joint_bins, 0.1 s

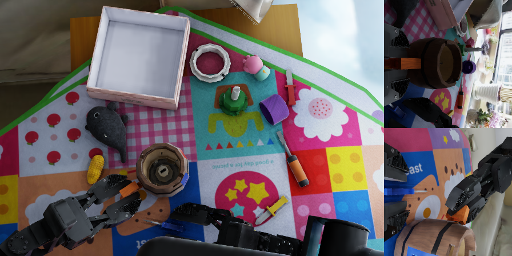R joints -10 -46 75 -102 -17 -7 2, 200 49 21, 28 86 -42, 95 -31 -1, 32. L joints 19 63 -33 -110 26 -10 -16, 275 129 67, 42 -78 -47, -88 -48 1, 16. Camera 144 16 1115, 23 -2 -97, -9 -100 0

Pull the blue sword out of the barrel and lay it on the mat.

128 128 128 129 128 128 129 107 128 128 128 128 128 128 128 0
